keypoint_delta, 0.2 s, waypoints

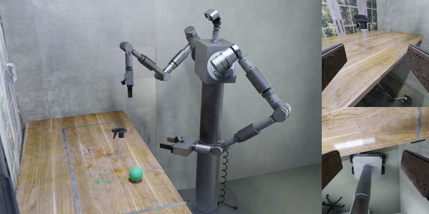R -200 609 1924, 0 100 0, -13 0 99, 78. L 28 779 1555, -88 7 47, 47 1 88, 78. Base. Camera 899, 0 34 94, 100 0 0

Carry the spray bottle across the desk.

R500500500 L500500500500500500500500500 B510501496
